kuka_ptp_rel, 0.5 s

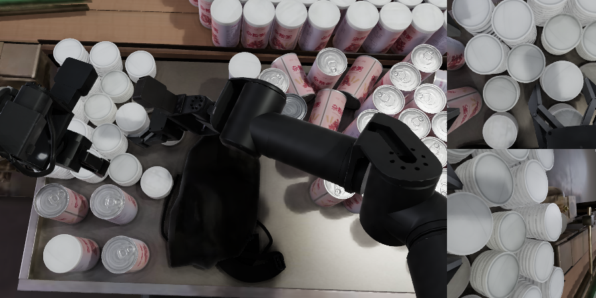R joints -61 -6 94 -62 -53 12 17, 457 202 27, 14 80 -58, 99 -17 0, 76. L joints -70 69 -78 -110 151 65 73, 330 267 135, 0 -1 -100, -30 -95 1, 77. Camera 164 3 794, 29 1 -96, 4 -100 0

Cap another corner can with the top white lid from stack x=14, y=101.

R: PTP_REL {A1 0.00, A2 -0.02, A3 -0.02, A4 -0.05, A5 -0.02, A6 0.02, A7 -0.03}
R: GRIP(76.6)
L: PTP_REL {A1 -0.23, A2 -14.53, A3 -0.24, A4 23.13, A5 -7.92, A6 3.05, A7 -6.14}
L: GRIP(77.3)
